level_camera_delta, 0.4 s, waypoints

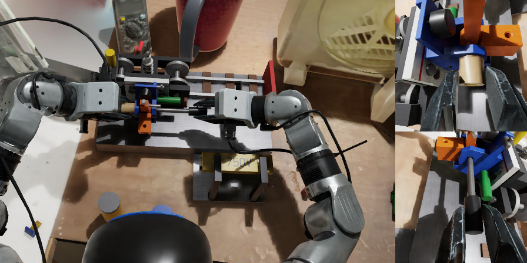R 58 619 369, -87 45 19, 0 -40 92, 16. L -78 622 369, 76 60 26, 2 38 -93, 22. Camera 716, 8 88 47, 100 -9 0

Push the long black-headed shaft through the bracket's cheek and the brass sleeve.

R488501500500501500484 L499500500500500500478
